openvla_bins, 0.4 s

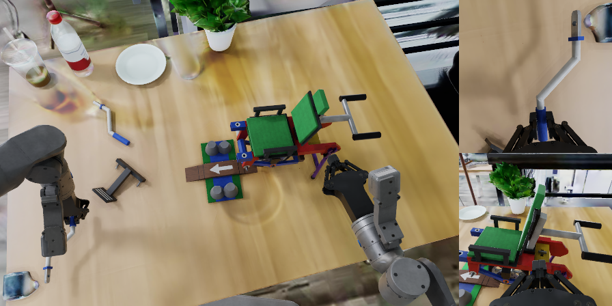R 207 12 720, -28 -78 56, 96 -27 10, 0. L -367 157 836, -16 59 79, -97 5 -24, 14. Camera 878, 0 -43 -90

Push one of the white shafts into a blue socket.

126 130 129 131 137 124 102 131 124 124 133 128 121 0
